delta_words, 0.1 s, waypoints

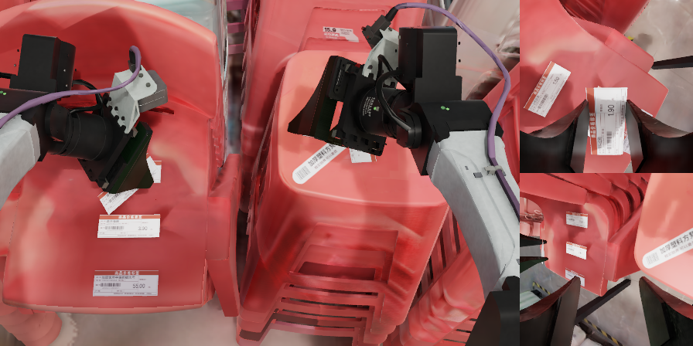R 113 723 453, -54 65 54, 81 57 13, 62. L -120 791 421, 68 69 24, 51 -21 -83, 36. Camera 928, 5 88 47, 100 -6 0

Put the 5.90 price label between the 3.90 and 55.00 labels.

R right 32 down 23 away 6 tipnear 3 cw 1 tipright 11 open 1 L left 1 down 15 away 2 tipaway 3 cw 9 tipleft 9 close 7
